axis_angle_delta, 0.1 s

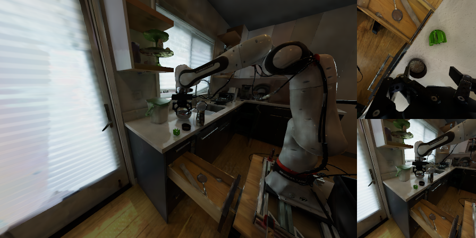R 642 83 162, 1 -9 -100, 82 57 -5, 88. Camera 159 659 413, 63 -69 -36, -74 -68 1

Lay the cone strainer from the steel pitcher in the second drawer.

position: -2.5 -3.4 3.8; rotation: -0.90 -0.36 -0.23 13.6; gripper: 8.8
